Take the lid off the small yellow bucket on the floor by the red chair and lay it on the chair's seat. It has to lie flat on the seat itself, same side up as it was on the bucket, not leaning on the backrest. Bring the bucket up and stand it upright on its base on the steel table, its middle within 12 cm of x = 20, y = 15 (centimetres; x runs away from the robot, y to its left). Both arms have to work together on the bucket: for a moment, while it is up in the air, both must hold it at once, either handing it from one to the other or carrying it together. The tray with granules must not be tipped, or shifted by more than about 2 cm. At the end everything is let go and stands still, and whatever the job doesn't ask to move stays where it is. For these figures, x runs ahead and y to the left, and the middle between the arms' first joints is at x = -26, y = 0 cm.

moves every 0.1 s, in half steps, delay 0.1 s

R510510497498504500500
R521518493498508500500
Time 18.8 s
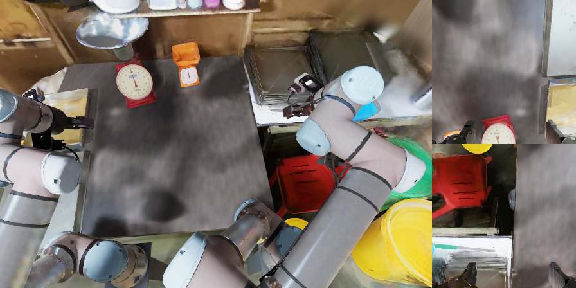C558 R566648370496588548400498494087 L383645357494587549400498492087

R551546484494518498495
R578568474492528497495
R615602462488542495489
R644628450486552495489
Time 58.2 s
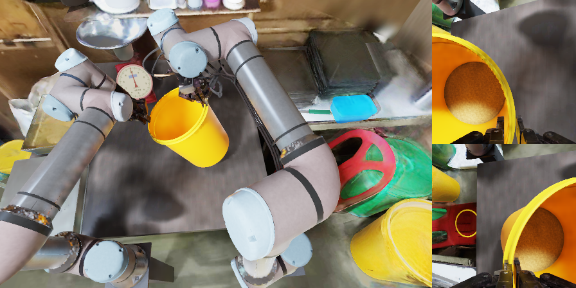C558 R486650385528596502404528494005 L430669381545589503411545495017

L512526499500498498494
L510518499500500498494
L508512499
L504506498
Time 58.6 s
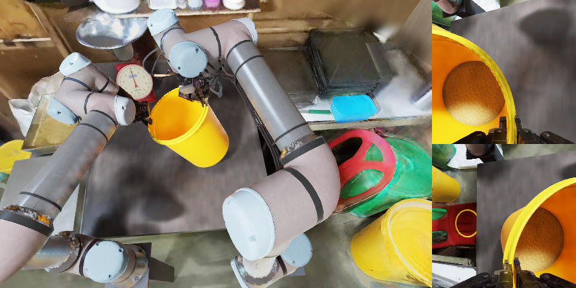C558 R486650385528596502404528494005 L431672381545589504411545494011

L502504500
hold
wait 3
L502498500500500500493
L504498500500498500494
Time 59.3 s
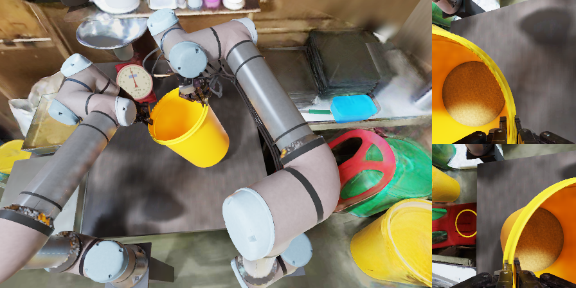C558 R486650385528596502404528494005 L431672381545589503411546495011

L504498500500498500488
L504498500500500500488
L500498500500500502494
L500498500500500502495
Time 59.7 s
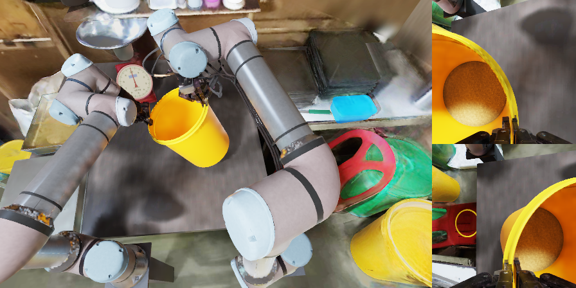C558 R485650385528596502404528494005 L432672382546589503411546494004

L500498498500500502495
L500498498
hold
hold
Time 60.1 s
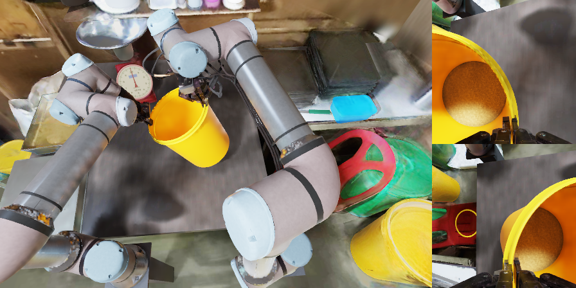C558 R486650385528596502404528494005 L432672381545589503411545494004

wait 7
R496506500500500502496 L494502502
R492512499500500504496 L488502501500500504495
R482528499499500512496 L472506500499500512495
R472544496499500518496 L458508499499500518495
R462562495498500526496 L444510496498500526495
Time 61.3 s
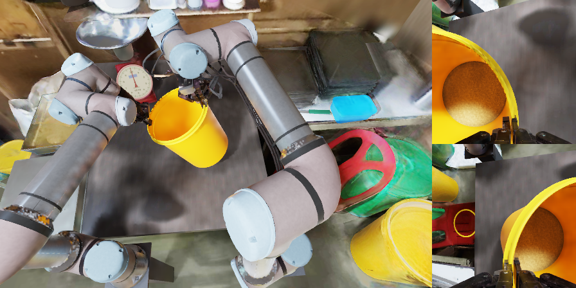C558 R485651385526597502404526494005 L431672381543590503410543494004

R454574495498500532496 L436512495498500530495
R448580496498500534496 L430512495498500534495
R446584496495500536496 L430512495497500536495
R444586496495500538496 L430510495497500536495
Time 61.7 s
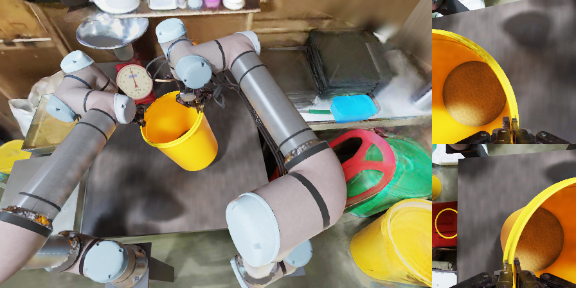C558 R479659384514599501401514494005 L423674381532595503406532494004

R444586496495500538496 L432510495497500538495
R448582496497500536496 L440510496498500534495
R452576495498500532496 L446510496498500532495
R460564495498500524496 L458514497498500524495
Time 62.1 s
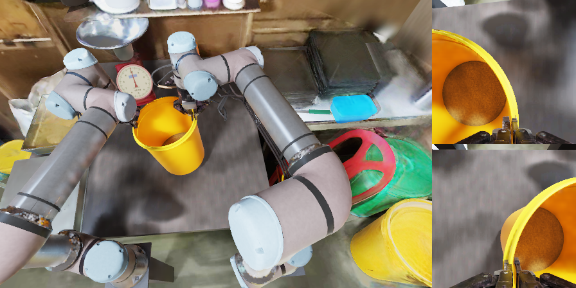C558 R472670384497600499400497493005 L414675380516599501401516494004

R468554496499500518496 L468516498499500518495
R476544498499500512496 L476518498499500512495
R482538499499500508496 L482520499499500508495
R486536499500500506496 L486524499
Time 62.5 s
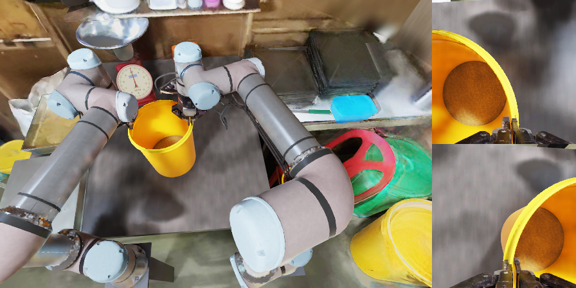C558 R469676383490600499401490493005 L411677380509600501401509494004

R488534499 L488526499
R490532499 L490526499
R490528499 L492526499
R492522497 L494520500
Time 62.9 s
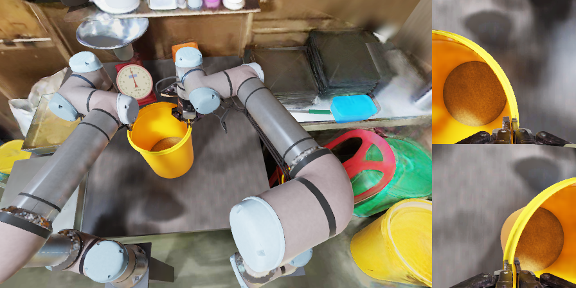C558 R468679383489599499401489493005 L410679380508600501401508494004

R494516498 L496514500
R496512498 L496510500
R496508500 L498506500
R498508500 L498506500
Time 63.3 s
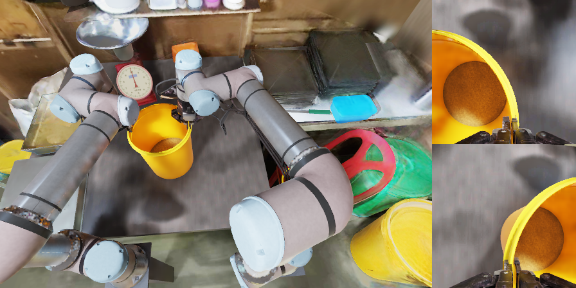C558 R467681383488599499401488494005 L409680380508600501400508494004

R498506498 L498504500
R498506498 L498504500
R498506498 L498504498
R498506498 L498504498
R498506498 L498504498
R498506498 L498504498
R498506498 L498504498
R498506498 L498504498
R498504498 L498504498
R498504498 L498504498
L498504498
L498504498
L500504498
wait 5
L498502498498500502514
R498502500 L496502498
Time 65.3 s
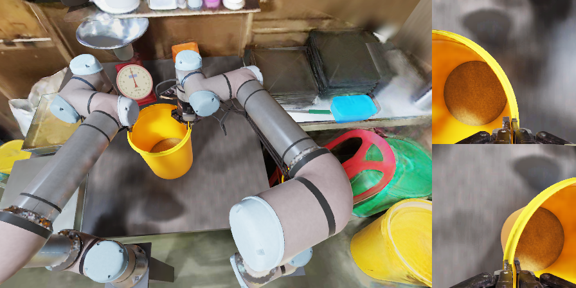C558 R467681383488599499401488494005 L409681380508600501401508494004

L496502498498500502505
L496502498498500500505
L502500500498500498495
L506500500498500498491
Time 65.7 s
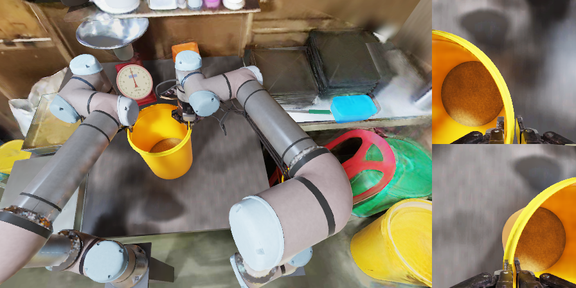C558 R467682383488599499401488494004 L408681379507600500400507493010

hold
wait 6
L500492500
L498482500
R502498498500500500514 L498468500
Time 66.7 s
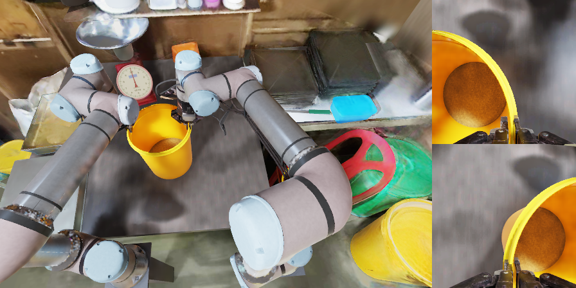C558 R467682383488599499401488494004 L408680380507600500400507493008

R504498498 L498458500
R504498500500500496505 L492450499
R504498500501500492505 L490446499
R504498500501500488500 L474428498502500500509
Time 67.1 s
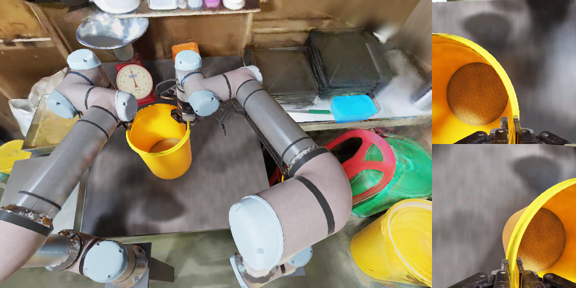C558 R467681383489599499401489493014 L408676380507600500400507493008

R504498500501500486491 L460414497502500500509
R506496500499500484500 L432402495502500500540
R504492498499500484500 L408396493502500500540
R504486500501500484500 L400404493500500500540
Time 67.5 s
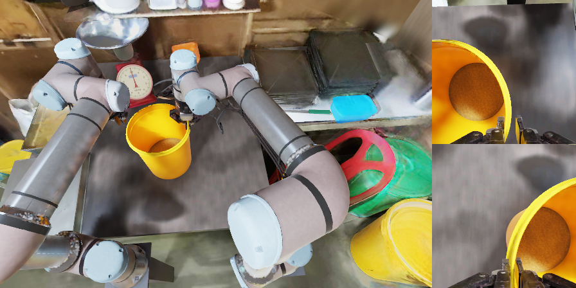C558 R467681383494600499400494493010 L403665379507600500400507493018

R504480500501500486500 L400414491500500500540
R504474500501500488500 L418436492500500500540
R504468500501500488500 L436452493500500500540
R504464500501500492500 L460470495500500500531
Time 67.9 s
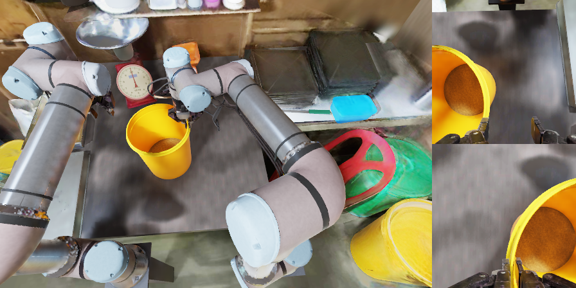C558 R467678383500600500400500493010 L392656379507600500401507493057

R504460498 L476482498500500500529
R502468498 L488490499500500500517
R502478498 L494494500
R502488500 L496498500
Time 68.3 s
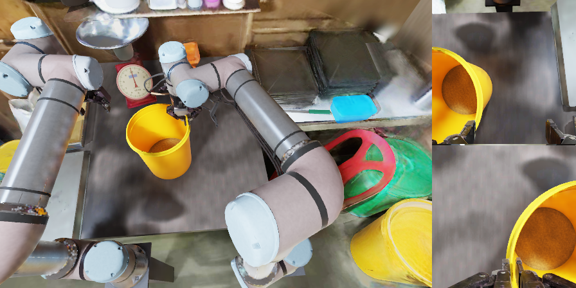C558 R467674383501600500400501493010 L389654378507600500401507493087

R504494500
hold
hold
hold
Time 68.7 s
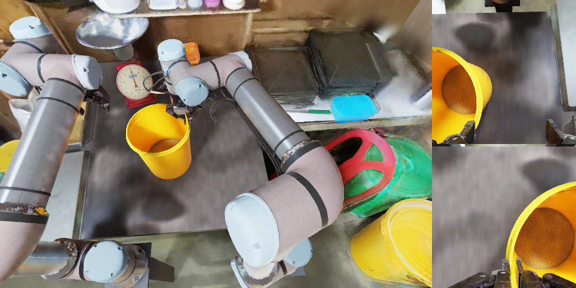C558 R467673383502600500400502493010 L389653378507600500401507493087

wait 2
R508492501
R514482501
R532456502500500500521
R550432504500500500521
R576414505500500500540
R594404507500500500540
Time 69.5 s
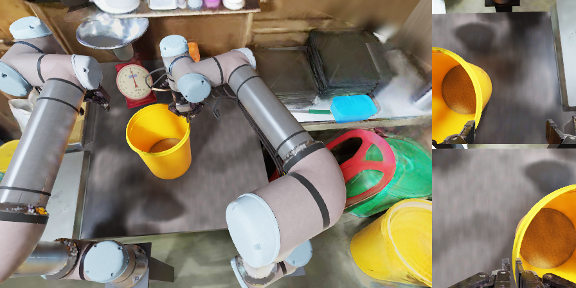C558 R471668383502600499400502493019 L389654378507600500401507493087

R596408507500500500540
R592416505500500500540
R572434503500500500540
R554450502500500500538
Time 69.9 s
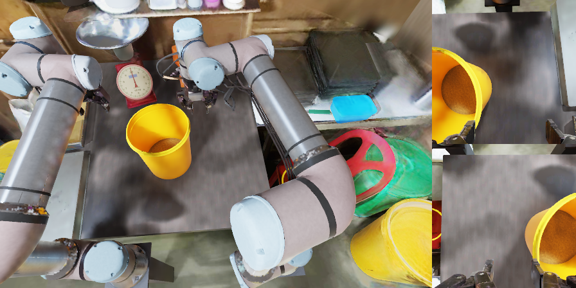C558 R483657384502600499400502493056 L388654378507600500401507493087

R534468500502500500532
R520480501502500500521
R510488501502500500511
R506492500
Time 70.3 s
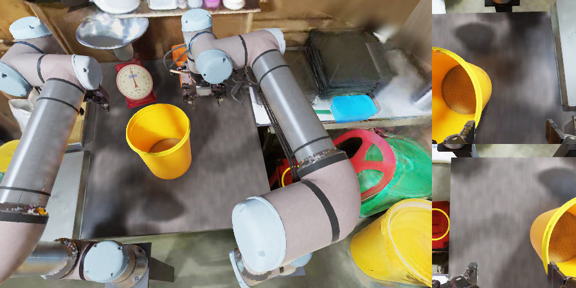C558 R487654385503600499400502493086 L388654378507600500401507493087

R502496500
hold
hold
hold
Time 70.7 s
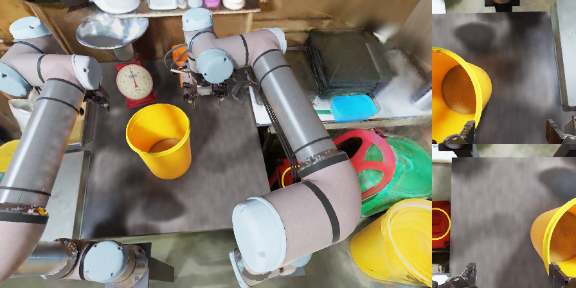C558 R487653385503600500400503493087 L388654378507600500401507493087

hold
hold
hold
hold
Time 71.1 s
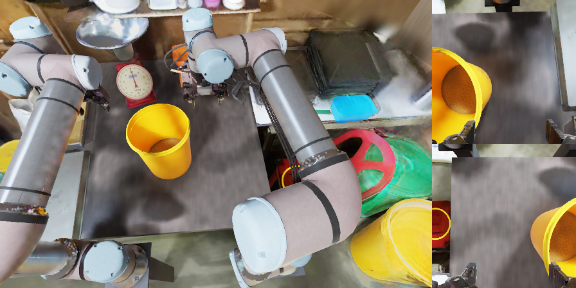C558 R487653385503600500400503493087 L388654378507600500401507493087

hold
hold
hold
hold
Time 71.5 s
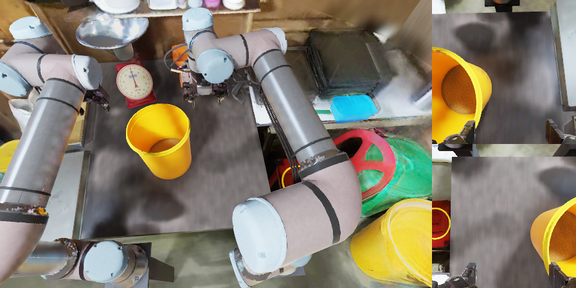C558 R487653385502600500400502493087 L388654378507600500401507493087

hold
hold
hold
hold
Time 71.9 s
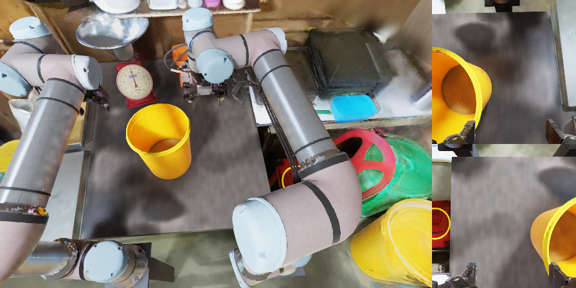C558 R487653385502600500400502493087 L388654378507600500401507493087

done
